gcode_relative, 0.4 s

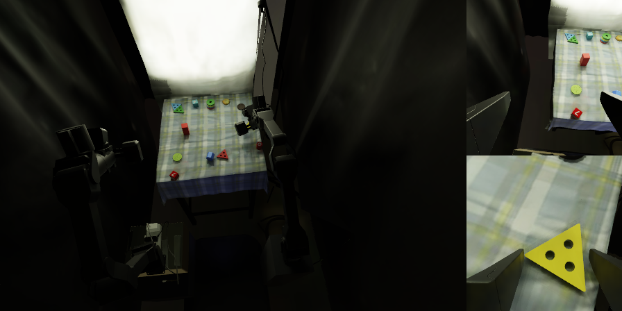R 609 -169 16, 54 20 -82, 36 -93 0, 62. L 280 296 351, 77 8 -64, 10 -100 -1, 86. Camera -145 -46 933, 54 -2 -84, -8 -100 -3

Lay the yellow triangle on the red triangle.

T1 G91 G1 X-0.7 Y2.9 Z0.2 A0.0 B0.0 C0.0 S7.2
T2 G91 G1 X0.0 Y0.0 Z0.3
